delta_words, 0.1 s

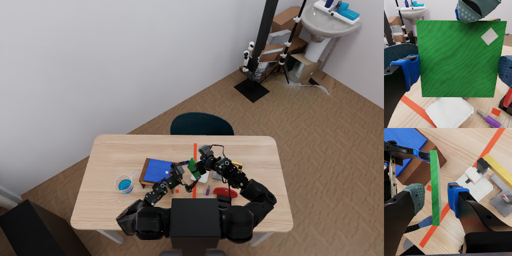R 21 1019 494, -52 76 39, 79 25 56, 29. L -6 1069 488, 82 1 57, 57 7 -82, 89. Camera 1279, -1 82 57, 100 1 0

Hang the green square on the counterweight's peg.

R left 6 down 8 away 4 tipaway 0 open 1 L right 0 close 13
